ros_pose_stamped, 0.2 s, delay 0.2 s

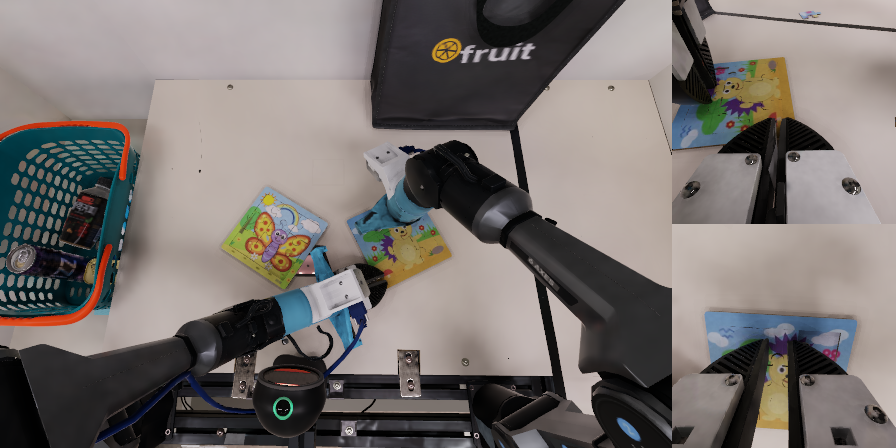R 319 -122 20, 9 9 -99, 49 -87 -3, 17. L 201 -95 21, 32 -80 -50, -93 -36 -2, 4. Camera 143 -26 585, 28 1 -96, 1 -100 -1
right_pose: {position: {x: 0.3191, y: -0.1218, z: 0.0197}, orientation: {x: -0.966, y: -0.250, z: -0.056, w: 0.030}}
right_gripper: {position: 0.0168}
left_pose: {position: {x: 0.2014, y: -0.0945, z: 0.0206}, orientation: {x: 0.712, y: -0.494, z: 0.415, w: 0.277}}
left_gripper: {position: 0.0037}

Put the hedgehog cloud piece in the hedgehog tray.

right_pose: {position: {x: 0.3209, y: -0.1217, z: 0.0239}, orientation: {x: -0.966, y: -0.248, z: -0.057, w: 0.035}}
right_gripper: {position: 0.0164}
left_pose: {position: {x: 0.1955, y: -0.0807, z: -0.0051}, orientation: {x: 0.732, y: -0.504, z: 0.380, w: 0.256}}
left_gripper: {position: 0.0034}
